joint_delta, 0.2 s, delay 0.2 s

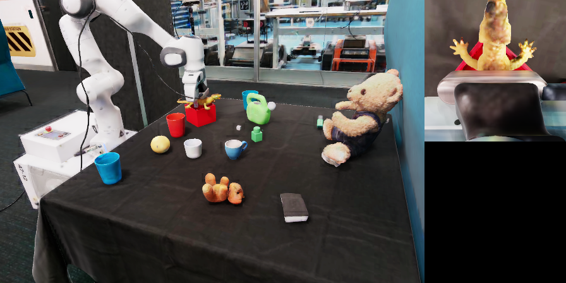R joints 10 -16 13 -150 6 136 54, 381 167 94, 0 0 -100, 19 -98 0, 40. Camera 998 -914 542, -41 79 -46, 90 43 -7

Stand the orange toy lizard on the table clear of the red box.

R499505501508499497506480
